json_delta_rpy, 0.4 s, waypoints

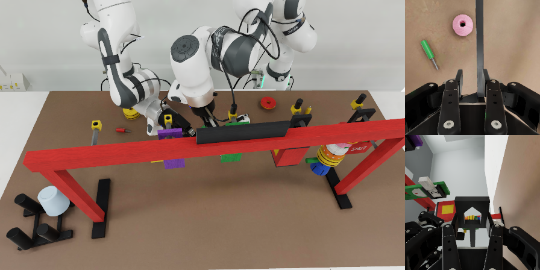R 558 -32 166, 69 72 3, -7 11 -99, 46. L 525 11 201, -9 21 -97, 90 43 1, 30. Camera 1047 -42 876, -58 3 -81, 3 100 2

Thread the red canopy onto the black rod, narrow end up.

{"right": {"position": {"x": -2.3, "y": -0.2, "z": 2.0}, "rotation": {"roll": 0.1, "pitch": 0.0, "yaw": 0.4}, "grip": 0.08}, "left": {"position": {"x": -55.1, "y": 61.0, "z": 44.7}, "rotation": {"roll": 3.0, "pitch": 2.5, "yaw": 2.1}, "grip": 0.82}}
